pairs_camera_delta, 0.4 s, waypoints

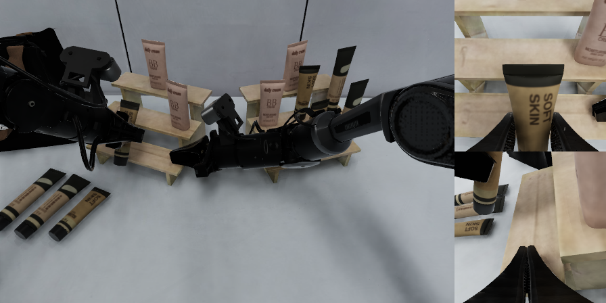R -89 8 558, -95 9 30, 25 -39 89, 0. L -173 -34 521, 23 9 97, 94 24 -24, 27. Camera 439, 1 -74 -68

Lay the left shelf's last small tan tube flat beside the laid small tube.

R: position x=+3 y=+10 z=+8 rotation rx=-0.5 ry=+1.7 rz=-1.1 | L: position x=-11 y=+49 z=-17 rotation rx=-23.1 ry=-5.4 rz=+6.6 grip=-27
